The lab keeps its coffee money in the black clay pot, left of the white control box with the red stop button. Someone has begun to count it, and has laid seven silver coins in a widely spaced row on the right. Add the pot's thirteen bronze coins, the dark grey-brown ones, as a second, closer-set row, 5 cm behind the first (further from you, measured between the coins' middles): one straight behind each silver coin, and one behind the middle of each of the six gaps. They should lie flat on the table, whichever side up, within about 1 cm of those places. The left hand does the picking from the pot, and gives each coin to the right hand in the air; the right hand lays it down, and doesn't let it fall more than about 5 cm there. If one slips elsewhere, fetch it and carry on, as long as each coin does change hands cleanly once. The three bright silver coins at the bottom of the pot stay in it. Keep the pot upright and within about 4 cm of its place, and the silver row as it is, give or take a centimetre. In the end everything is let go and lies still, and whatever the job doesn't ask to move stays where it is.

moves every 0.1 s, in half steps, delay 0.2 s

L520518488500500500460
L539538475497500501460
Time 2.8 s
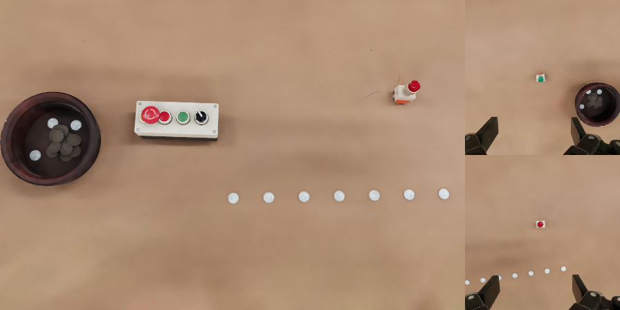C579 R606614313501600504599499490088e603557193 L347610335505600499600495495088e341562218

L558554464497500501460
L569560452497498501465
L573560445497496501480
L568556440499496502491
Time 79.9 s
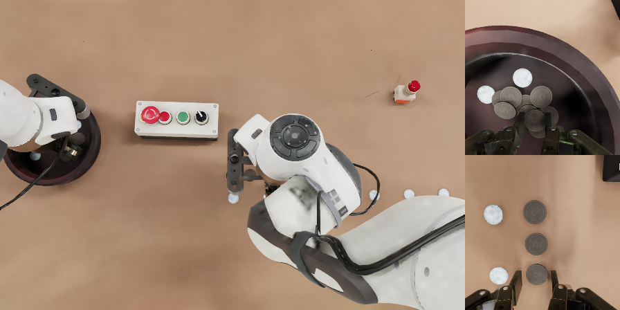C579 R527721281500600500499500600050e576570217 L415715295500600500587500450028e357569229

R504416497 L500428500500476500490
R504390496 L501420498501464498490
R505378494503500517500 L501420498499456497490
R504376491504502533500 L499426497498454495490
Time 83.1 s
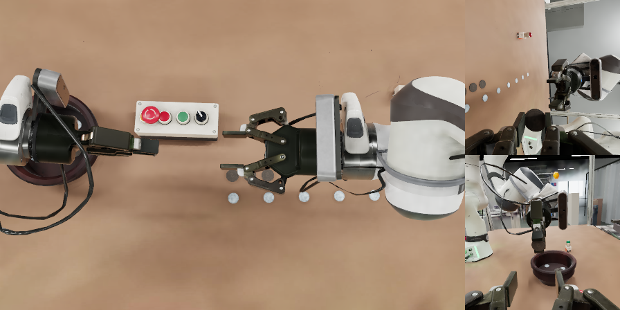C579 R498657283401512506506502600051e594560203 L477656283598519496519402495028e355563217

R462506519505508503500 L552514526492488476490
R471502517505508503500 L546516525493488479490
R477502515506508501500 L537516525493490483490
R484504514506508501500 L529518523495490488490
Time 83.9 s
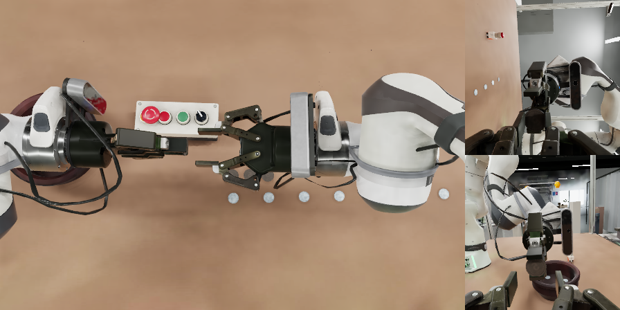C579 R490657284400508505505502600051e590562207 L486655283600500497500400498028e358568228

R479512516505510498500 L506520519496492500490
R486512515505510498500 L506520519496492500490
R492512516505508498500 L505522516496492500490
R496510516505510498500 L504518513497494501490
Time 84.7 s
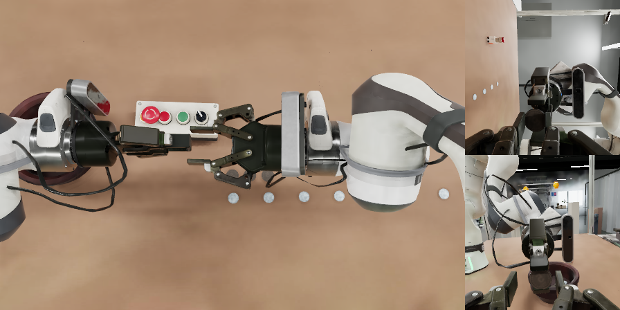C579 R487658285401508507507501600051e588562208 L487658286600499501499400500028e359570230

R500504504
R503502504 L497498496
R503500504 L497498496
L496498498
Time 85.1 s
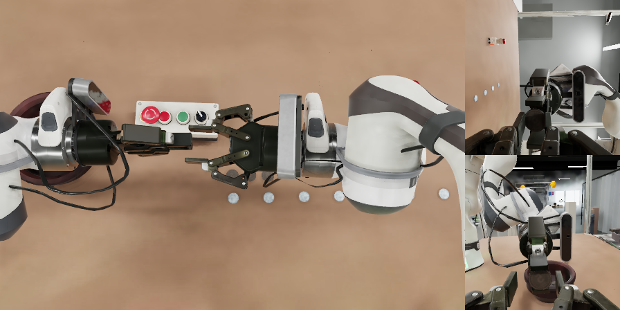C579 R487659285401509508508500600051e588562208 L488658286600499501499400500028e359570231

L496496498
L496496498
L496496498
L496496498
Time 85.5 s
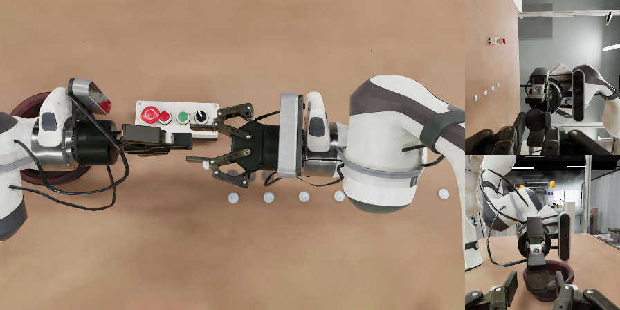C579 R487659286401509509509500600051e588562208 L488658286600499501499400500028e359570231

R500498500500500500460 L496498498
R499498502500500500460 L497498496
R499498502500500500460 L497500496
R499498502500500500467 L497502496
R497500496500500500473 L497502496
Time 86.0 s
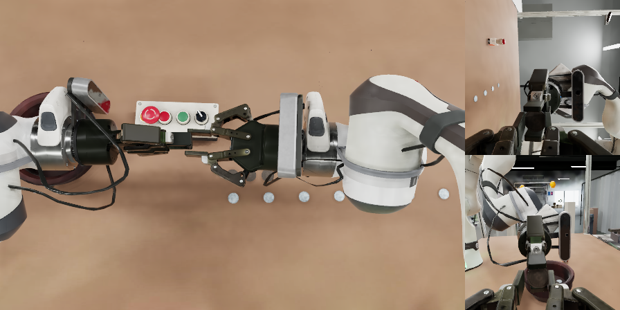C579 R487659286401509509509499600027e588562208 L488657286600499502499400499028e359570230

R497500496500500500473 L497502496
R499500497500500500473 L497502496
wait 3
L498500499500502500514
L498500499500502500510
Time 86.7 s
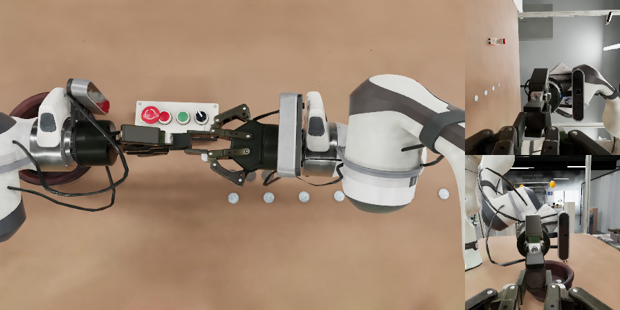C579 R487659286401509509509500600027e588563208 L487657286600500502500400500028e359570230

R529498496499500493490 L469502500498502508510
R556500495499500484490 L439504501496502516506
R569498492498498481490 L428502502497504519500
R586496485496496471490 L411500504497506532500
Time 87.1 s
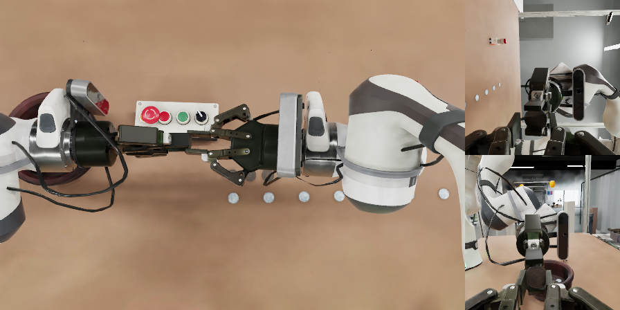C579 R488660287401511509509499600027e588562208 L486658286600501502501400500038e358569228

R598494480495496462490 L403502503497508541500
R581490478496498469490 L423500502496506534500
R581492473496500464490 L420500503497506537500
R582502470496498460490 L415510500495508542500
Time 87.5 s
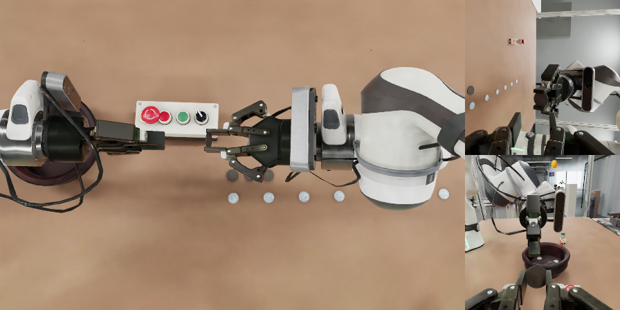C579 R496662288403524508508498600027e591561204 L475659287599515500515401502038e355565222

R572506471495498466490 L430514501495508536500
R573510474496498464490 L422514508495506538500
R578520474496498460490 L415518509495506540500
R565520477496500467490 L431518508496506534500
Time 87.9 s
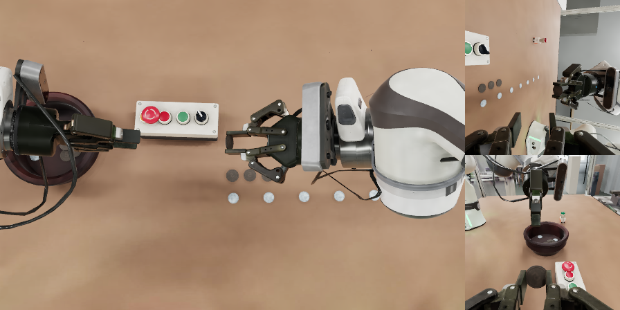C579 R505663286410543507506497600027e596558197 L463660287594534497534406504038e352560212

R567524478496500464490 L425518512497506537500
R571530475496500460490 L418524512496506543500
R561526477496500464490 L432520511495506536500
R561528477496500462490 L426522514496504538500
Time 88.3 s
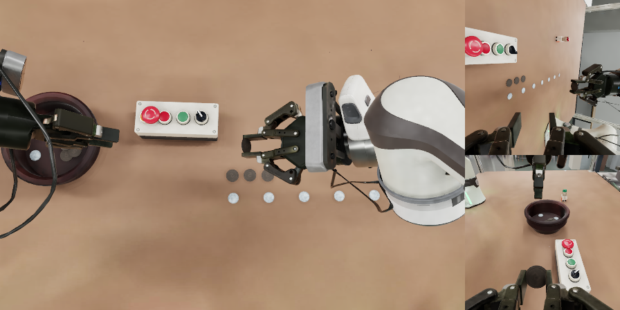C579 R513668285419559505505498600027e598557194 L453663288586551494552414505038e351559208

R565538477498500459490 L419528515496506543500
R557530480497500465490 L433524513496506534500
R559538480498500463490 L428526518496504538500
R564546480496500458490 L423532520496506543500
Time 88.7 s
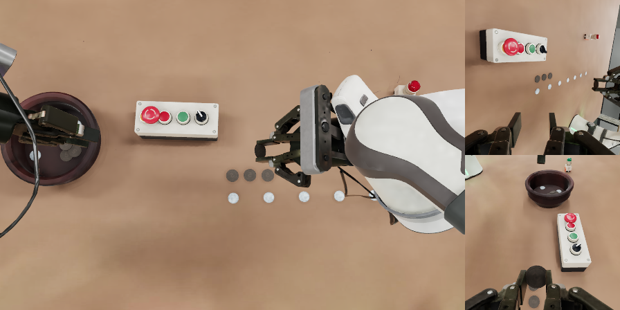C579 R519673284430571504503498600027e598557192 L444666289576565491565424506038e350558205

R555536483497502465490 L441526520496506534500
R553548484496502462490 L441526524495506536500
R554560487497500456490 L435534528495506540500
R559580489497500449490 L426544528494506548500
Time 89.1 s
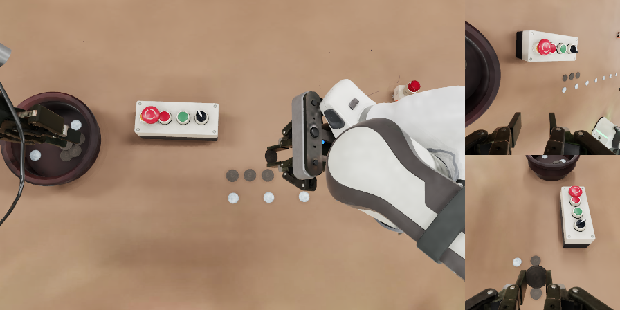C579 R524679283443582503502498600027e597557192 L434671290562577488578438506038e349558205

R555592492498500445490 L427552530492508552500
R550604494497500445490 L431560530489508553500
R547610496497500445490 L437568531487508552500
R533582501496502462490 L462554530489506535500
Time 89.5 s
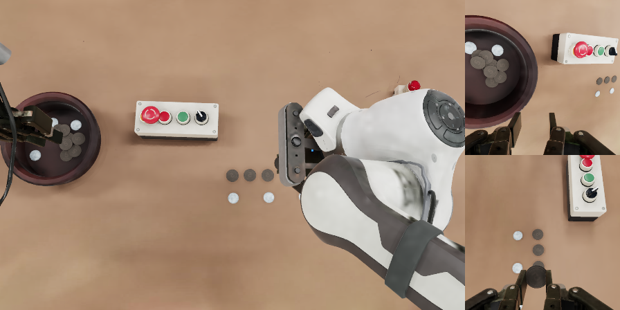C579 R531690281468595502500498600027e594558195 L421677291538591486592462504038e349558207

R527580509498502463490 L470558529491508536500
R525576513498500463490 L470560528490508538500
R521564513499502466490 L475552523491506536500
R512556508498502477490 L481554524492506530500
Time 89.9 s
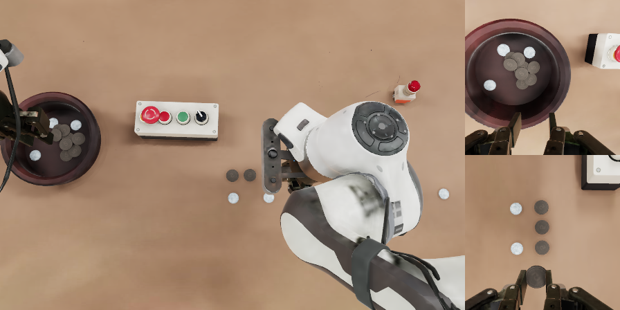C579 R535701279486599501499499600027e590560202 L415684292522596483597478504038e350560212

R507546508498502486490 L483554525495506524500
R510536507498502490490 L481554524495504522500
R513528509500502491490 L484550523495504520500
R513524509502502492490 L487542522495504518500
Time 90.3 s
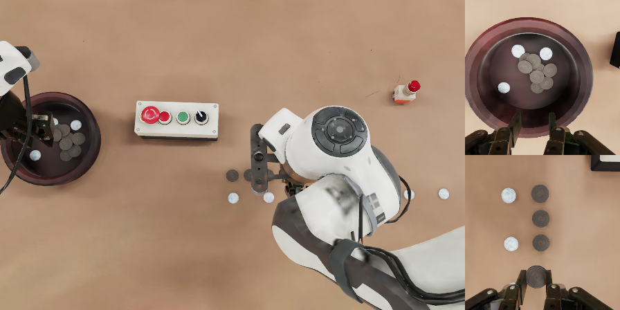C579 R536709279496600499498500600027e586563209 L412691293510598480600491502038e352563219

R513518509502502492490 L491534522496504516500
R513520509503502495490 L493524523496504512500
R513522509 L494516521497504510500
R513524509 L494512521498504508500
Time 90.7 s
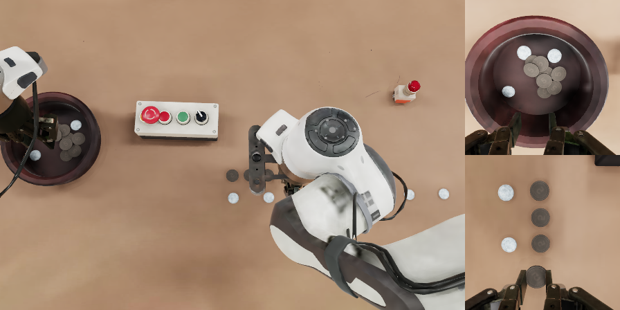C579 R536712279498600499498501600027e584564211 L410696293504598479600496502038e353564222

R514522507 L492510521498504508500
R514520507 L493510519498504508500
R514520507501502494490 L493510519498504508500
R514514507501502494490 L497510519499502506500
